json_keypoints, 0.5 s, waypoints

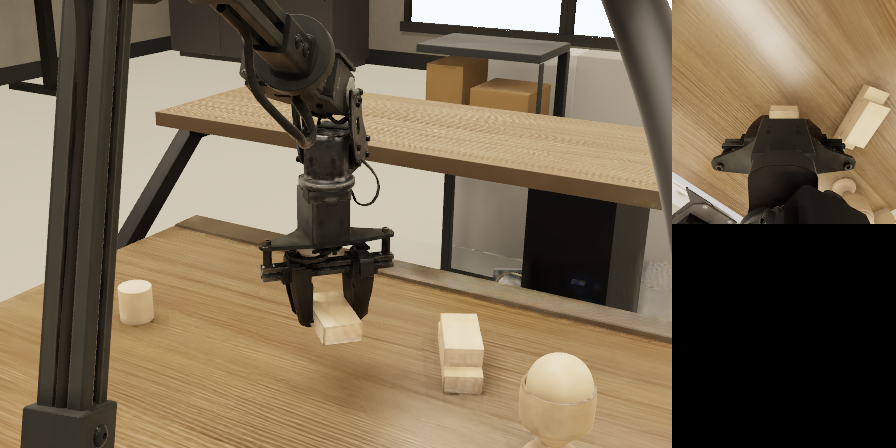R 340 83 59, 0 0 -100, 73 -68 0, 29. Camera -192 -234 352, 81 47 -35, 50 -86 0
{"arm": {"points": [339.8, 83.0, 179.2, 321.6, 99.8, 59.2, 357.5, 66.4, 59.1]}}

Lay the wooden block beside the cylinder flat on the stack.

{"arm": {"points": [404.1, 16.3, 182.5, 394.4, 18.3, 62.5, 414.1, 14.6, 62.5]}}
